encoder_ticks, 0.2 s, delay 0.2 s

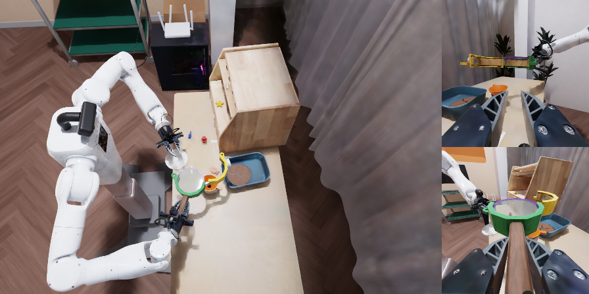R joints -131 -12 108 -105 56 -8 54, 352 -219 200, 31 88 -36, 94 -33 0, 24. L joints 49 -22 7 -106 -49 -44 -13, 318 53 156, 39 -92 2, -92 -39 0, 21. Camera 472 -586 1431, 5 46 -89, 100 -9 1
563,1909,3273,851,2686,1954,2657,24,2603,1800,2132,847,1486,1550,1905,21

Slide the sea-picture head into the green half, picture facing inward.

563,1909,3273,851,2686,1954,2657,0,2745,1805,2123,867,1123,1528,1705,22
